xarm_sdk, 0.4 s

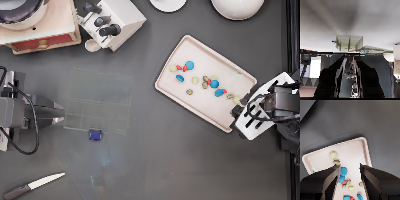R 5 -254 71, -12 4 -99, -68 73 11, 31. L -1 132 57, -8 -87 -49, 100 -9 -2, 14. Camera -2 19 702, 4 -12 -99, -1 -99 12
right.set_servo_cartesian([4.6, -254.4, 71.3, 173.8, -3.4, -136.8])
right.set_gripper_position(469)
left.set_servo_cartesian([-0.5, 132.1, 56.8, -178.1, 60.6, 86.7])
left.set_gripper_position(208)

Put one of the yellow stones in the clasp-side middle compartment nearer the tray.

right.set_servo_cartesian([14.7, -277.1, 62.6, 179.9, -0.1, -120.4])
right.set_gripper_position(452)
left.set_servo_cartesian([-0.7, 127.2, 61.5, -178.9, 61.5, 85.9])
left.set_gripper_position(194)
